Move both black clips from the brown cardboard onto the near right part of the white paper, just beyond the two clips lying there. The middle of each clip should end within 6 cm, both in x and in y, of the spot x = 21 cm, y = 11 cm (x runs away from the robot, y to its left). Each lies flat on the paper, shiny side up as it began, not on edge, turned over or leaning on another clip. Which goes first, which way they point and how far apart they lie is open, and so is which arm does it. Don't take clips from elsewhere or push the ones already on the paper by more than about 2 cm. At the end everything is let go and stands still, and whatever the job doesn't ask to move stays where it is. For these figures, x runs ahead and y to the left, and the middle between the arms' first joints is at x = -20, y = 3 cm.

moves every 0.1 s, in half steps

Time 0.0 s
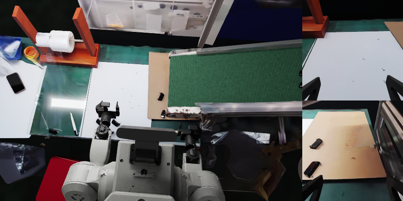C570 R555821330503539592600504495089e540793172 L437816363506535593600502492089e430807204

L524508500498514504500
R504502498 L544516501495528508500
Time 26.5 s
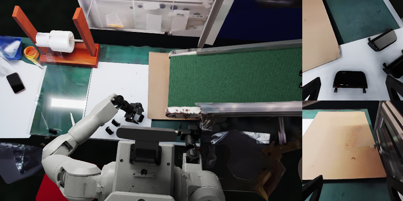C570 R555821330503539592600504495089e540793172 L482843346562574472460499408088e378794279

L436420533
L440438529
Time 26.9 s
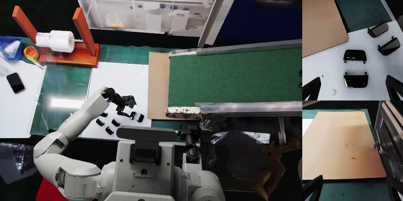C570 R555821330503539592600504495089e540793172 L472832353561575475462500408088e372788281

L502500494
L504500494
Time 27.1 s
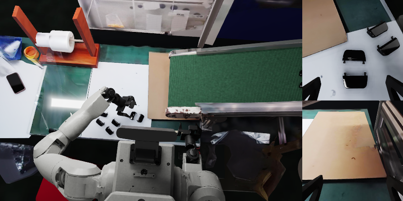C570 R555821330503539592600504495089e540793172 L472833352561575475462500408088e372788281

L502498496
L502498496
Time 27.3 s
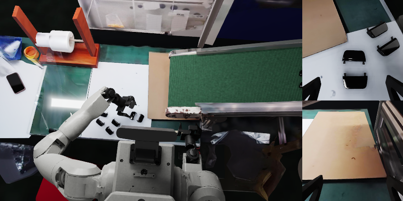C570 R555821330503539592600504495089e540793172 L472833352561575475461500408088e372788281

hold
hold
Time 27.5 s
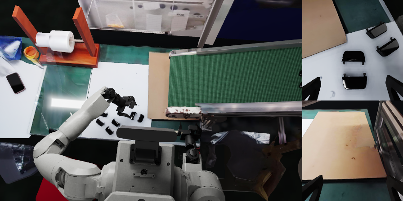C570 R555821330503539592600504495089e540793172 L472833352561575474461500408088e372788281

hold
hold
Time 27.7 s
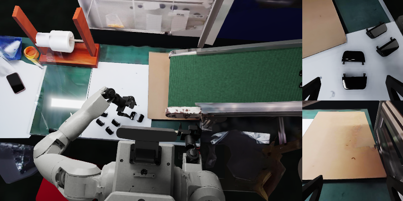C570 R555821330503539592600504495089e540793172 L472833352561575474461500408088e372788281

hold
hold
